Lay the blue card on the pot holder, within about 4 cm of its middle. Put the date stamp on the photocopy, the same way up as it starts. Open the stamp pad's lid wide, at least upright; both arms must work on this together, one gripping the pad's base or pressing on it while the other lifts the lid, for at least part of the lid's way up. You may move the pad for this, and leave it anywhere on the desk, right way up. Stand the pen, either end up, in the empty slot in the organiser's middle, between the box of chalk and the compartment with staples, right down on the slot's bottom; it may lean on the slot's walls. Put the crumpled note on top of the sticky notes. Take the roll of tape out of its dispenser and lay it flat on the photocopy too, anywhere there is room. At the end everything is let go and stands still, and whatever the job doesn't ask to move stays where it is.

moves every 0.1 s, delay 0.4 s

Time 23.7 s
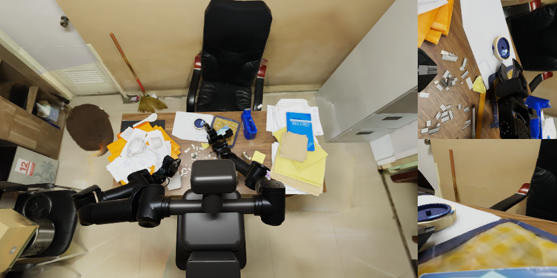C570 R496838398458539582518592465038e562770293 L457815330544562564582500443000e376729255

hold
R508485490501498498500
R514468481502496497500
R521471476504492494540
R524483474505489492540
R519493481504491493535
R519493482504491493517
R520488477504489492507
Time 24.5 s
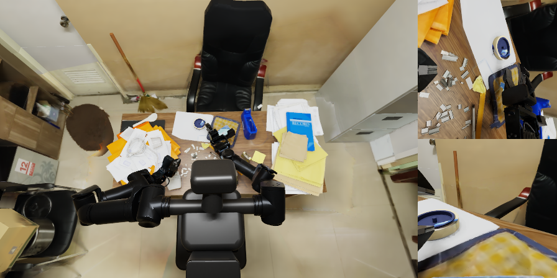C570 R499830394456540580523592468044e572771289 L457815330544562564582500443000e376729255

R520492483503492493500
R519492482504491493500
R520489477505488491500
R519492483503491493500
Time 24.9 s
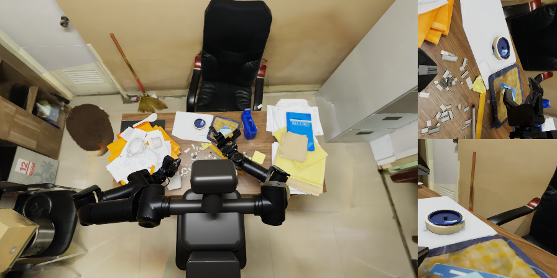C570 R507825385449540576537590478084e588769285 L457815330544562564582500443000e376729255

R519493482503491493500
R521491477505489491500e529482489
R520493484504492493500e522486490
R520495483503492494500
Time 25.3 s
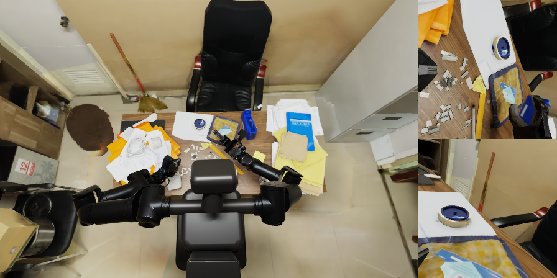C570 R515821377443542571549586489085e601763282 L457815330544562564582500443000e376729255

R522493477505488492500
R520496483504491493500
R520498482503492493500
R522497476505489491500
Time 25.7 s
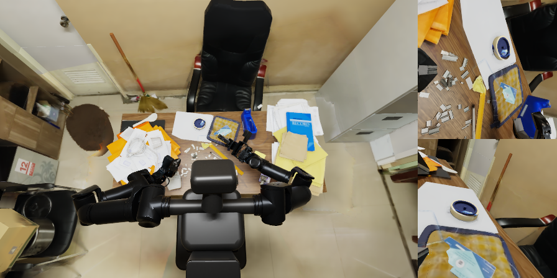C570 R522819369439544565559581501085e611756279 L457815330544562564582500443000e376729255

R520498482504491493500
R519500481503491493500
R522500476504489491500
R520500481503492493500
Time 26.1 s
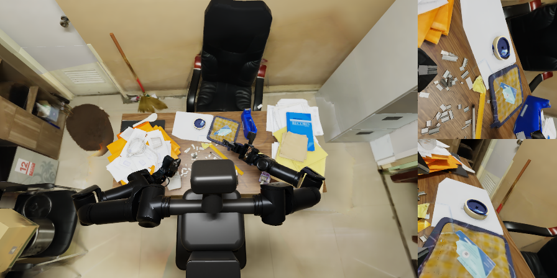C570 R530817361434547559566573515085e619748276 L457815330544562564582500443000e376729255

R520500481503492493500
R522501475504489491500
R520501481503491493500
R520501480503491493500
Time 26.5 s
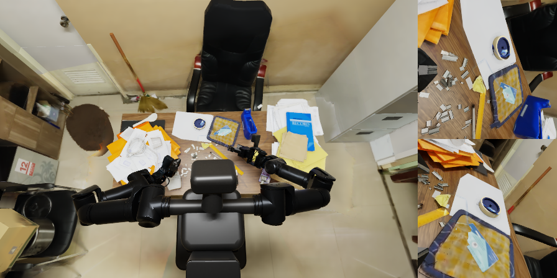C570 R538816353432551553571564529085e626740273 L457815330544562564582500443000e376729255

R523501476504489491500
R520502480503492493500
R520503480503492493500
R522504475504489492500
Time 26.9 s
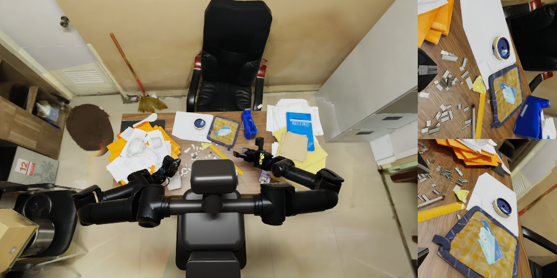C570 R546816345431555547572555542085e630732271 L457815330544562564582500443000e376729255

R519504481503492493500
R519506482503492493500
R522507477504489492500
R519506481503492493500
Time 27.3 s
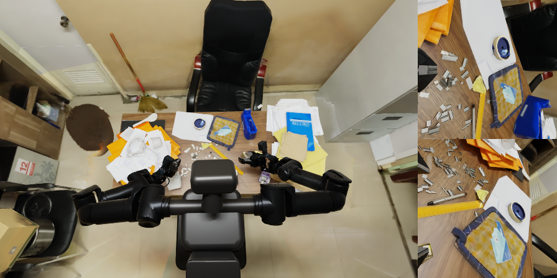C570 R554817336431561540571543555085e633724268 L457815330544562564582500443000e376729255

R519508481503492493500
R521510478504489492500
R519509481502492493500
R520510482503492493500
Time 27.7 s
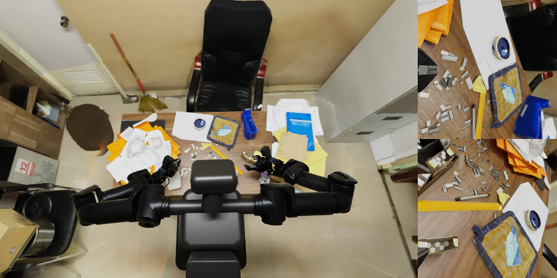C570 R562820328433566534567532567085e635718265 L457815330544562564582500443000e376729255

R522512479505489492500
R519511481503492493500
R518511482502493493500
R519511482503492493500
